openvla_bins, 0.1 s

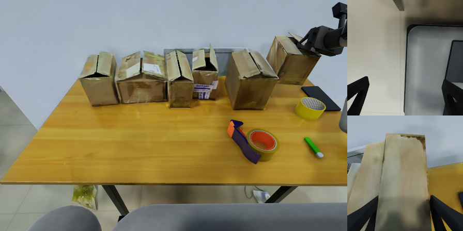R 492 -254 632, -9 -16 98, 97 22 12, 59. L -182 517 647, -1 61 79, 100 -1 2, 89. Base. Camera 481, 0 -72 -69

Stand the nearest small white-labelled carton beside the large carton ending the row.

128 128 128 128 128 128 153 128 128 128 128 128 128 253 132 128 128
